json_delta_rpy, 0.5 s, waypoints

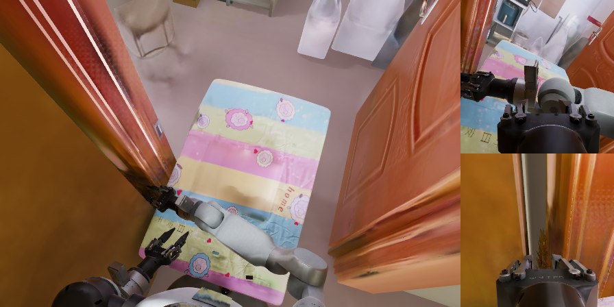R 343 376 85, 13 91 -39, 99 -15 -2, 31. L 227 176 241, 87 -25 -42, -1 -87 49, 55. Camera 108 -29 1329, 35 12 -93, 32 -95 0

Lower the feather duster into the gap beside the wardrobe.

{"right": {"position": {"x": -1.6, "y": -25.0, "z": 15.3}, "rotation": {"roll": 0.8, "pitch": -0.4, "yaw": 0.0}, "grip": 0.32}, "left": {"position": {"x": 0.1, "y": 0.0, "z": 0.0}, "grip": 0.55}}
